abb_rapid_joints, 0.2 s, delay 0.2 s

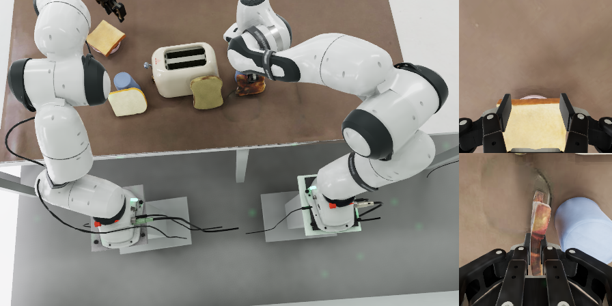R joints 15 -3 18 -129 6 119 -65, 386 -128 96, -16 -1 -99, 98 9 -16, 14. L joints -24 30 21 -85 -10 113 42, 695 363 93, -1 0 -100, -65 -76 0, 60. Camera -178 -26 1145, 27 -1 -96, -7 -100 -1
T_ROB_R: MoveAbsJ [14.7,-3.3,17.7,-129.2,5.9,119.1,-65.1], vmax, fine, tool0;
T_ROB_R: g_MoveTo 13.9;
T_ROB_L: MoveAbsJ [-24.1,29.8,20.6,-84.8,-10.5,113.2,42.1], vmax, fine, tool0;
T_ROB_L: g_MoveTo 60.1;

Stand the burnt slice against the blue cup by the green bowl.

T_ROB_R: MoveAbsJ [14.8,-2.9,17.6,-128.9,6.3,118.7,-65.2], vmax, fine, tool0;
T_ROB_R: g_MoveTo 19.5;
T_ROB_L: MoveAbsJ [-24.1,30.0,20.5,-85.1,-10.6,113.8,42.2], vmax, fine, tool0;
